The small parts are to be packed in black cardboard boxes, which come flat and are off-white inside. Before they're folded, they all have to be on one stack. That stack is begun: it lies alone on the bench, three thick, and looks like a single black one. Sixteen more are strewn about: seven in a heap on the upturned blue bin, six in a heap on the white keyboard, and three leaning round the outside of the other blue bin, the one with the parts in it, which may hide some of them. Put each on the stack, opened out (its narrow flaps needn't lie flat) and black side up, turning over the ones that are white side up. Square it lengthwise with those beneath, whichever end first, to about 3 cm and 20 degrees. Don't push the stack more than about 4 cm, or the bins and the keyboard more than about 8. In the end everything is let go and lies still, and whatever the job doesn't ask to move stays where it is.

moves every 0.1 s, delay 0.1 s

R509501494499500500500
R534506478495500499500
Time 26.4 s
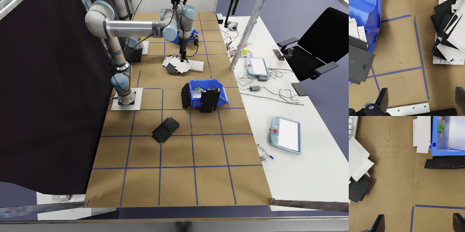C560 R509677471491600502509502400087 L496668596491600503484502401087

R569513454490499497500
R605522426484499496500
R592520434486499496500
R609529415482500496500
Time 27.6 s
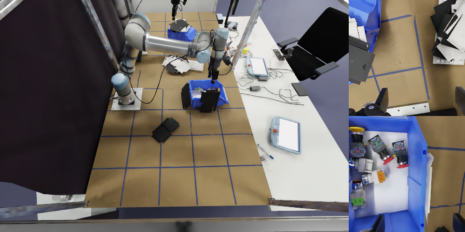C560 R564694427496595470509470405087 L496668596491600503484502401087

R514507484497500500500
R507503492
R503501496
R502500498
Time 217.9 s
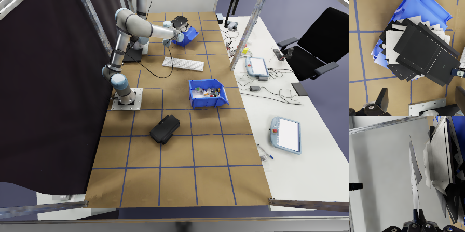C560 R494698633521500598484599503001 L511655680491596472505473404087

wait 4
R502500497
R510500489
R521499476499499500499
R534498460499498499499
R546497441498497499499
R556496422498496499499
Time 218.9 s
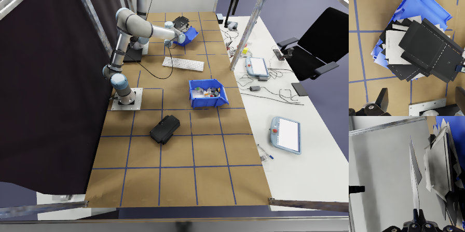C560 R498698628521501598484599502001 L511655680491596472505473404087

R562495403498495498499
R565493385499495498499
R549494406499496499499
R547493394500495499499
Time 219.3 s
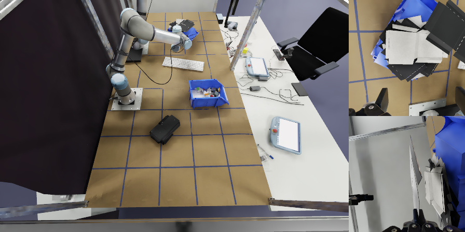C560 R513697607517502599485599500001 L511655680491596472505473404087

R542491381500495499499
R532492403500496499499
R529490385501495499499
R523488371502494498499
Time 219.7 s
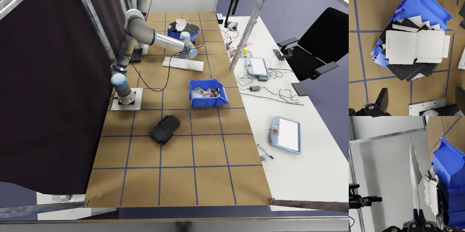C560 R524695581513502599485599500001 L511655680491596472505473404087

R516490394502495498499
R509487378502495498499
R501485368503495498499
R498487393502496498499
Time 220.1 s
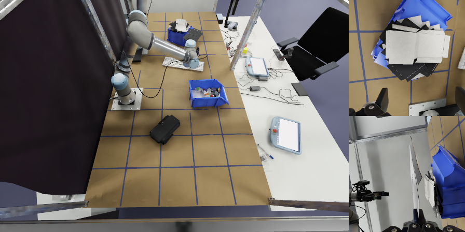C560 R528692553509501600487599501001 L511655680491596472505473404087

R490484382503495498499
R481482375504495498499
R482486401503496498499
R474484393504496498499
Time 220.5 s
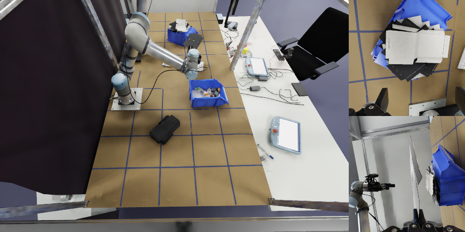C560 R527688525505498600488599503001 L511655680491596472505473404087

R467483392505496497499
R459481388505495497499
R454480390506495496499
R452481399505496496499
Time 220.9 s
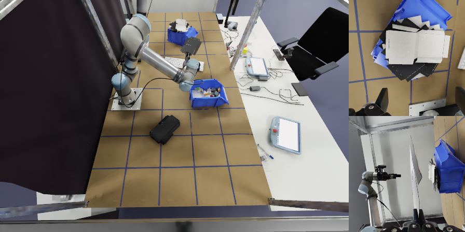C560 R520684498501494600490599506001 L511655680491596472505473404087

R455483414505496496499
R461486431504497497499
R470490451503498498499
R480493469
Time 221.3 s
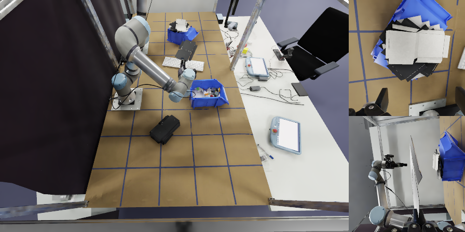C560 R510680476498490599493599510001 L511655680491596472505473404087

R488496482
R494498491
R497499496
hold
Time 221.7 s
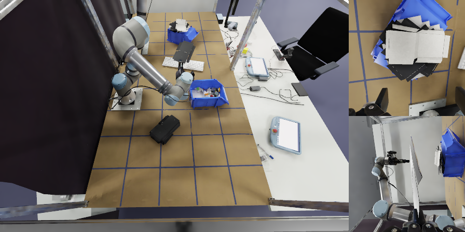C560 R506679471497489599493599511001 L511655680491596472505473404087

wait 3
R503502492500501499499
R506508468498503499499
R510517431497505498499
R510529386494508497499
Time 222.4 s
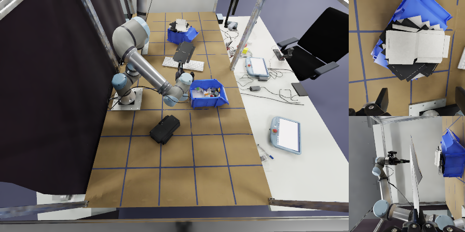C560 R506679468498489599494599511001 L511655680491596472505473404087

R507526399494507498499
R498536367492510498499
R496529398493508499499
R482540364490510500499
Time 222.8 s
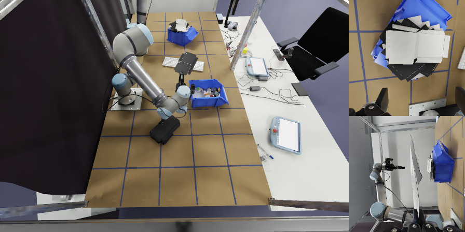C560 R508685442504494600497600506001 L511655680491596472505473404087

R483532394492508500499
R465545360489511502499
R469536392491509502499
R447548362488511504499
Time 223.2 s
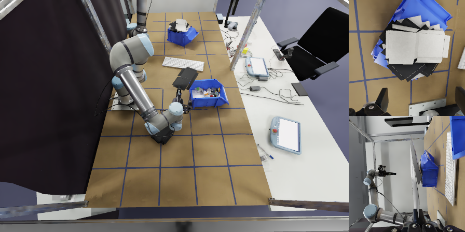C560 R504694413512501599497600499001 L511655680491596472505473404087

R456538394491509503499
R433549371488511505499
R446538403491509504499
R426546387489511506499
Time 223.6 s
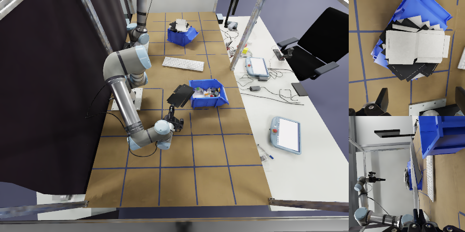C560 R493704384520510598494599491001 L511655680491596472505473404087

R441535416492508505499
R427540409491510507499
R423540414491510508499
R431535427492509507499
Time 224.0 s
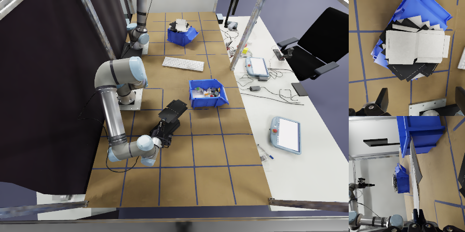C560 R477713361527519595489598484001 L511655680491596472505473404087

R448526448495506505499
R467517468497504503499
R483509483498502502499
R492505491
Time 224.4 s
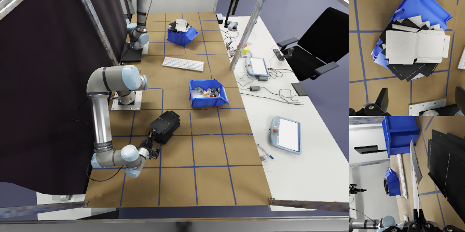C560 R464720347531525592483596480001 L511655680491596472505473404087

R497503496
R499502498
R500502499
hold
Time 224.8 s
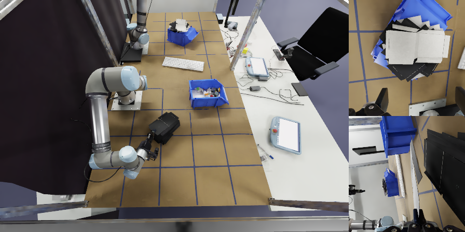C560 R462721345532526591482596479001 L511655680491596472505473404087

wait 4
R500505500
R500511500
R500517500
R500521501
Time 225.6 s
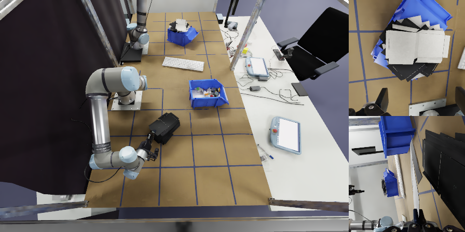C560 R462722345532526591482596479001 L511655680491596472505473404087

R500524502
R499524501
R498523499
R498521498
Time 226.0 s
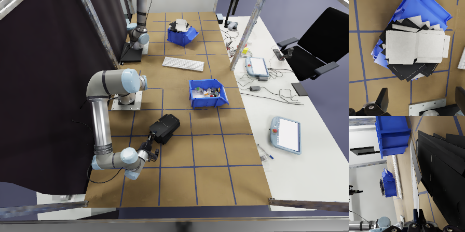C560 R462727345531526591482596478001 L511655680491596472505473404087

R497518498
R497514498
R497510499
R498508500501501500527
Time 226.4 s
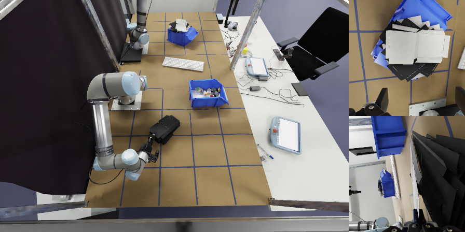C560 R462732344532526591482596479001 L511655680491596472505473404087

R499506500501501500527
R499505500495501505527
R499504500489500510527
R496502496483500514520
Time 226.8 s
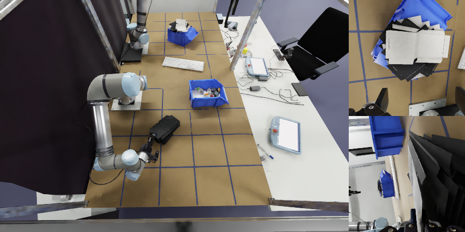C560 R462734344532527591481596478015 L511655680491596472505473404087

R493501493479500518505
R489500488483500514500
R487500485488500510500
R485499484493500506500
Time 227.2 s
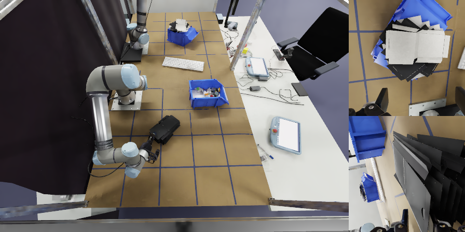C560 R460734343527544586470588465028 L511655680491596472505473404087

R485499484496500503500
R485499483
R487499485
R489494488
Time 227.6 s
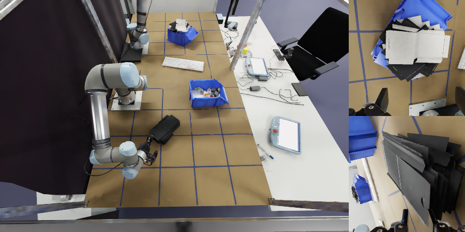C560 R457734339526549584467586460028 L511655680491596472505473404087

R491488490
R492483492
R493479493
R493477493
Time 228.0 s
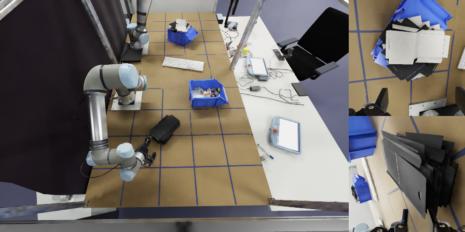C560 R455732336525549584466585460028 L511655680491596472505473404087

R494475493
R495480495
R496485496
R497491498
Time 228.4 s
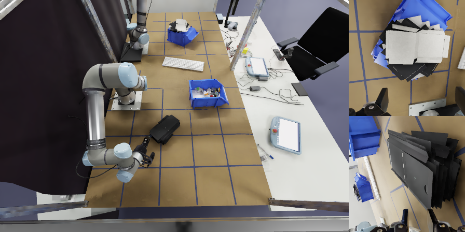C560 R454727335525549584466585460028 L511655680491596472505473404087

R498494499
R499496499
R499497500
R499498500
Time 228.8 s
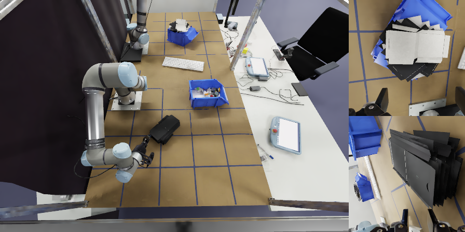C560 R453726334525549584466585460028 L511655680491596472505473404087

hold
hold
hold
hold
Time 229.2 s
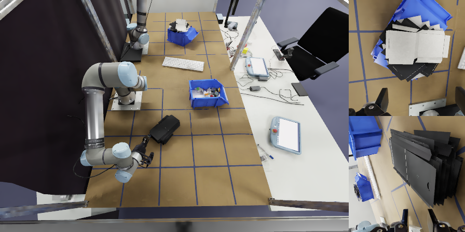C560 R453725334525549583466585460028 L511655680491596472505473404087

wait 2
R504500503501499500500
R515498513502495500500
R532495528503490499500
R551491548504483499500
R567487570506477499500
R579483593507471499500
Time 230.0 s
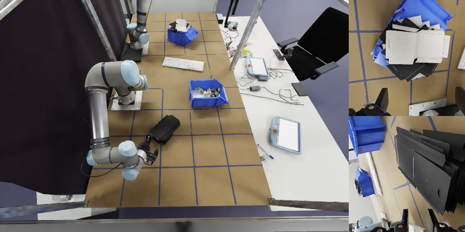C560 R460724340520547586470586460028 L511655680491596472505473404087

R564485578506476499500
R566482594507472499500
R565480610508468500500
R551483591507474500500
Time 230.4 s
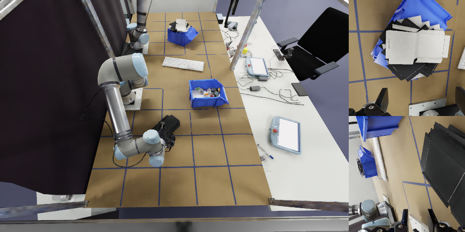C560 R477720361500542591480589459028 L511655680491596472505473404087

R550480610508470500500
R545477625509466501500
R534481603507473501500
R528479617508469502500
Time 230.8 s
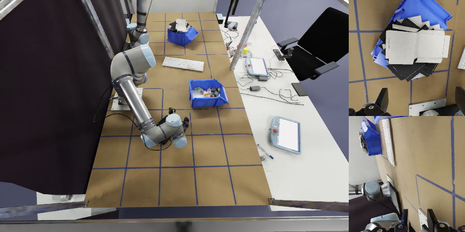C560 R489716387477536590490591461028 L511655680491596472505473404087

R520477626508467502500
R513481601507474502500
R506479609507471503500
R498479610507471503500
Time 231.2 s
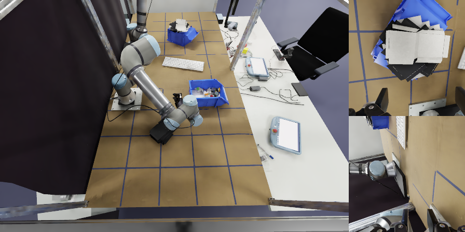C560 R495711414454530584498594465028 L511655680491596472505473404087

R491478612507470504500
R486479606507472504500
R484481590505476504500
R486485567504482503500
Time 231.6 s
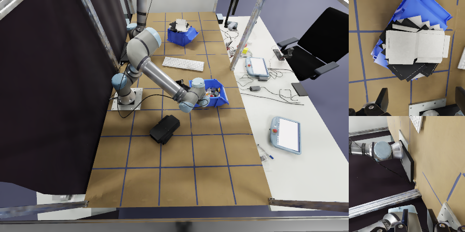C560 R494706440435524572503596471028 L511655680491596472505473404087

R489490543502488502500
R493494525502493501500
R496497513501496500500
R498498506
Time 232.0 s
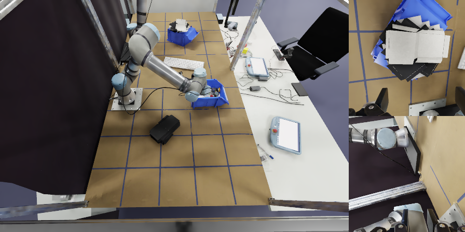C560 R491703453426521564504596474028 L511655680491596472505473404087

R499499503
hold
hold
hold
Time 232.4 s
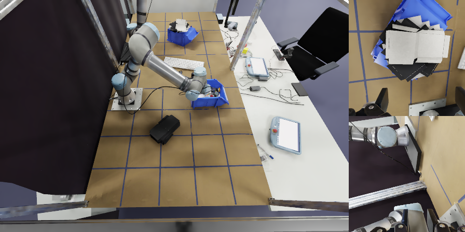C560 R490703454425521563505596474028 L511655680491596472505473404087

R501500503
R505500510501502500500
R510499523502503500500
R517499540504506500500
R524498557505508501500
R531498575507510501500
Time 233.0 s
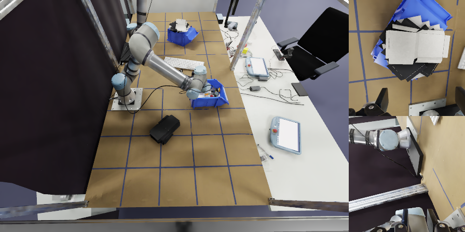C560 R492702459427520565504597476028 L511655680491596472505473404087

R536497591508513501500
R541496605509515501500
R543496618509517501500
R545496628509518502500
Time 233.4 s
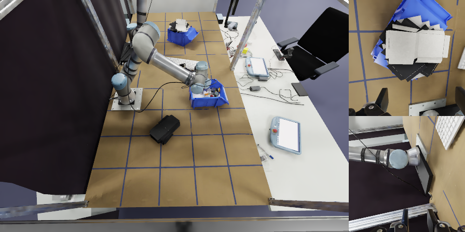C560 R500701480433515573501598481028 L511655680491596472505473404087

R535497600507514502500
R535497606507516502500
R535498613507517502500
R536499628507520503500
